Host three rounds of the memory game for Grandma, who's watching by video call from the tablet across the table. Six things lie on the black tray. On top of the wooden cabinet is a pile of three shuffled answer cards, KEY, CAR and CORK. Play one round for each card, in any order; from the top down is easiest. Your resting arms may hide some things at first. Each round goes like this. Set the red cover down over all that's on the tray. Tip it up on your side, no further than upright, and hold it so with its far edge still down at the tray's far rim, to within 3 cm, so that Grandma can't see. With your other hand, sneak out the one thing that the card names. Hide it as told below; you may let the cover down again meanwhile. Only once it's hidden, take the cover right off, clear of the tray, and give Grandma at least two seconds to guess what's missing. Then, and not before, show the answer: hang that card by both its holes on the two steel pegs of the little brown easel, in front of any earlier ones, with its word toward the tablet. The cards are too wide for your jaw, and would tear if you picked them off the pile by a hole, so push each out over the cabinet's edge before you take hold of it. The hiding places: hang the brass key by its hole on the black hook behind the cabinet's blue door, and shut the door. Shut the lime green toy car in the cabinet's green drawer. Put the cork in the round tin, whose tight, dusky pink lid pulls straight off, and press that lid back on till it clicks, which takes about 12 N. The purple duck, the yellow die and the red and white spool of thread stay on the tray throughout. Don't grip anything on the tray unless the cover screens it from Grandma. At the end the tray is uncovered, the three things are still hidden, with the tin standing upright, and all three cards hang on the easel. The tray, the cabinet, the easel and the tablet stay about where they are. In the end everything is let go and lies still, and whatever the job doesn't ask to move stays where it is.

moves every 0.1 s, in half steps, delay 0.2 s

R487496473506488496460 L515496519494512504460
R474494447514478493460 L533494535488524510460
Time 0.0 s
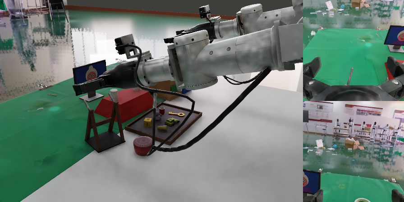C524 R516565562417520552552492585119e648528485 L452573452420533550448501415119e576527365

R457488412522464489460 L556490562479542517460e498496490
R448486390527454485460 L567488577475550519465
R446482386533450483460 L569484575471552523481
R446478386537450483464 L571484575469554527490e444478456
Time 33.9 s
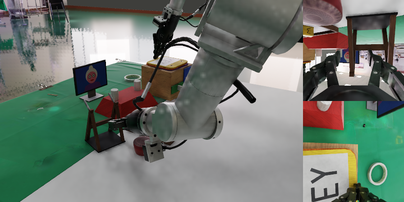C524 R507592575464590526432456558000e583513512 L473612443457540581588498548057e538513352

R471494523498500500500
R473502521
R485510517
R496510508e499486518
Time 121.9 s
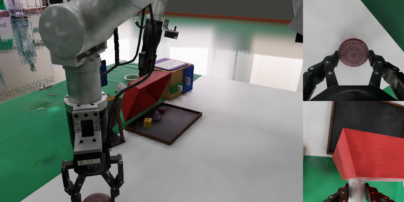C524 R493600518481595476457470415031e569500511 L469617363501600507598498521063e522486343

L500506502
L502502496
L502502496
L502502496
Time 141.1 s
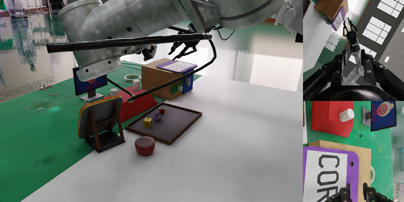C524 R529587560433564538451423541025e635531487 L498543458530520593538587469030e528500346

R558508456517508525500
R552510454515510525500
R552514454513512523500
R548520458515514519500
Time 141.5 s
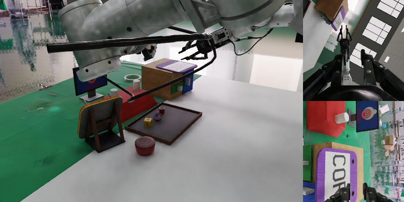C524 R538585553423541549471409531025e653525469 L498543458530520593538587469030e528500346

R547524464517516517500
R541534466519518515500
R537540471522520513500
R525542477518520511500
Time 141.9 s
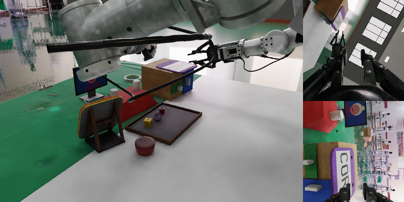C524 R547587547425522563488403519025e654523460 L498543458530520593538587469030e528500346

R517540483516516509500
R511536486514512507500e435532532
R510536490512512506500e432532542
R500522490508504502500
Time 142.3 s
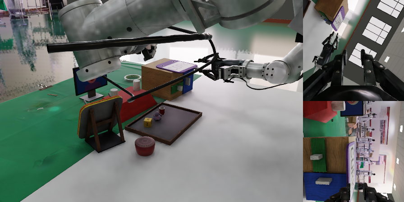C524 R552594544433507574498400508025e642527458 L498543458530520593538587469030e528500346

R494510496
hold
hold
hold
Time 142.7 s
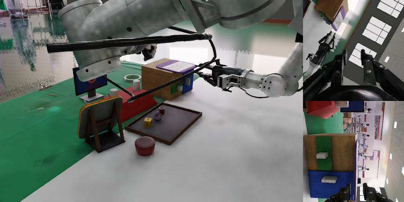C524 R552596543435504576499400504025e635531463 L498543458530520593538587469030e528500346

R483502519
R465504539500502500500
R464502545
R475504539
R491506522
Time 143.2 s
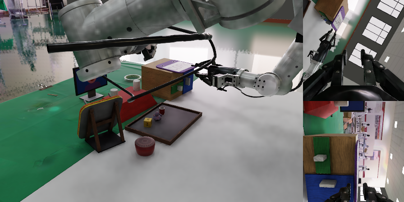C524 R546597548435504576499400504025e632532465 L498543458530520593538587469030e528500346

R500502510
R506502504498502500475
R506500504498502500475
R506500502500502500485e508500508
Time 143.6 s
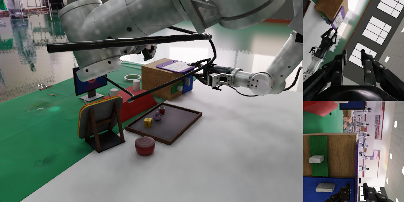C524 R544598550435504576499400505016e629532467 L498543458530520593538587469030e528500346

R506508500500500498495e506500510
R500510498498498498495
R502508498498500498495
R502494496
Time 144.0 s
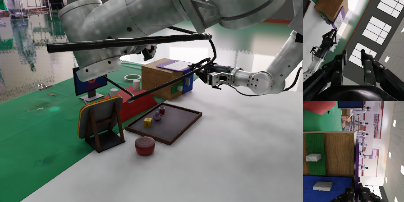C524 R545596551435503576500400503006e631532468 L498543458530520593538587469030e528500346

R504484496
R504472496
R504466500
R500462492498494502496e558486502
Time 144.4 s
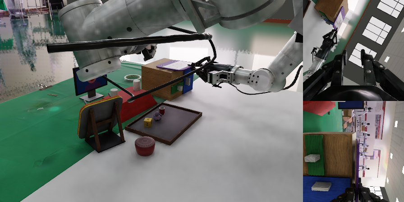C524 R545594550435505576498400505005e635531466 L498543458530520593538587469030e528500346

R495454486496488504496e572484515
R479452463494472502496
R476454453492464502496
R476454449490460504496
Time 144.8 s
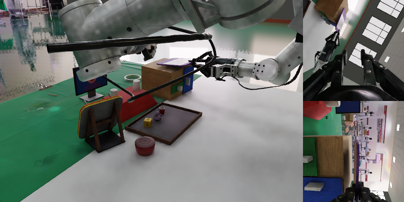C524 R543589547428508569497400509005e647527469 L498543458530520593538587469030e528500346

R470452443488456504496
R468450439486452503496
R468450439488452504496
R466448439488452504496
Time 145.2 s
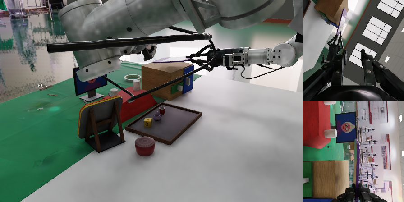C524 R539581536411513543494402518005e663519484 L498543458530520593538587469030e528500346

R466448439488454504496
R466446441488454504496
R468450441486454503496
R468448445488454506496
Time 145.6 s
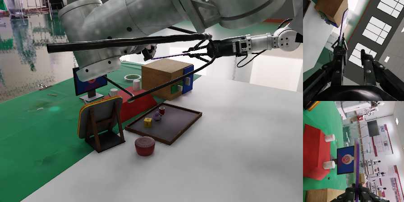C524 R533573525402515510488404526005e667508508 L498543458530520593538587469030e528500346

R468450447488454506496
R468452449488454504496
R468448449488456506496
R468448449488456506496
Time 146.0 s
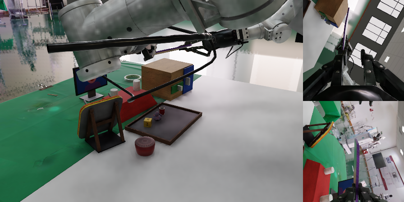C524 R528565513404513476480407531005e658500527 L498543458530520593538587469030e528500346

R470450447486454505496
R470450447486456503496
R472454445486456503496
R480462453488464504496
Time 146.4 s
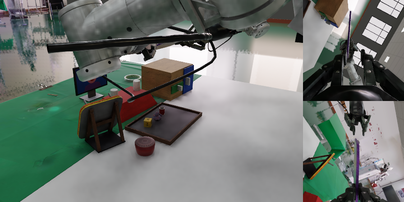C524 R523557502417507445470411533005e643499536 L498543458530520593538587469030e528500346

R485472461490472502496
R495484476494484502496
R496488490498494504496
R502494496
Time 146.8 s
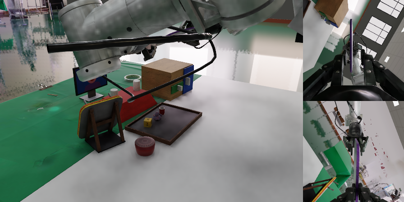C524 R520552494429503429464413533005e630502538 L498543458530520593538587469030e528500346

R500492492
R500492492
R502492492
R502492494
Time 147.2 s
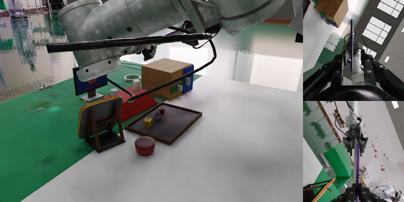C524 R521553495429503429464413533005e628503538 L498543458530520593538587469030e528500346

R500494496
hold
hold
hold
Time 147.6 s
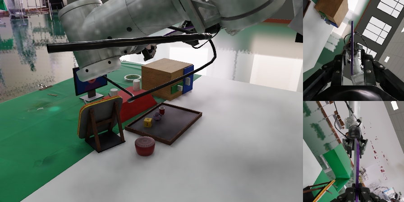C524 R521552494430502429465412533005e628503538 L498543458530520593538587469030e528500347

L509506526
L516514551
L524512553
L518510545
L511506526
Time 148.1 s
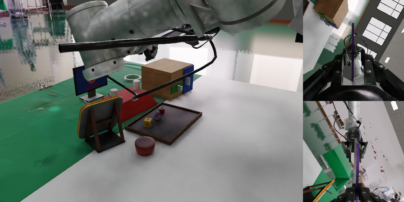C524 R521552494430502429465412533005e628503538 L500545466530520593538587469030e528502348

L508502510
L502500502500500500470
L502500500500500500470
L502502500500502500481
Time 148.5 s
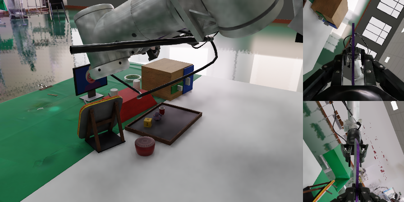C524 R521552494430502429465412533005e628503538 L501545469530520593538587469019e528503349

hold
L502500500500500500495
L502500500500500500495
hold
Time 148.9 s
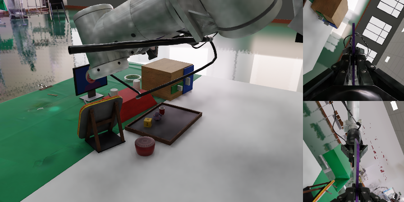C524 R521551494430501429465412533005e628503538 L501546469530520593537587469005e528504350

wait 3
R500500500500500500522
R500500500500500500522
R519500519500500500518
R537498537500500498506
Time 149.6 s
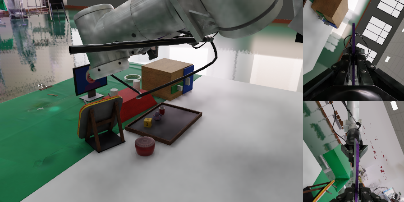C524 R521551494430501429465412533021e629502538 L501546469531520593537587469005e528504350

R534512543504504498500
R525522537506506498500e520506493
R513544521508510500500e521518485 L492510496500490504495
R499558514512514502500 L484522491502480508495
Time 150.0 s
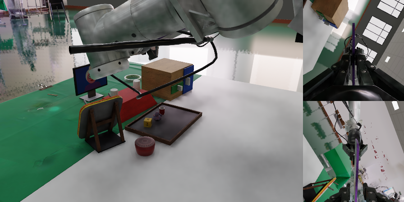C524 R527553500429504429465412531026e631502538 L501546469531520593537587469005e530504348

R484572493514514501500 L473530485502468512495
R469572485516516503500 L460530487503458514495
R445572462520518503500 L454530486499454514495
R428574447524522503500 L452532488498454512495
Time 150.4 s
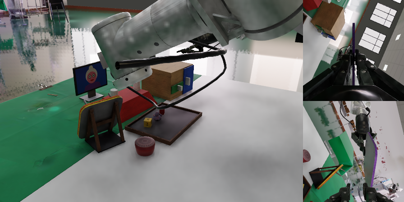C524 R523567502422510438470407523026e634507534 L494550466507520598534592479005e539504343

R412564437528526505500 L450530488494454512495
R406564432532530505500 L446532488490454510495
R422548441530526507500 L446530490482458507495
R440536452526522507500 L448530492478460503495
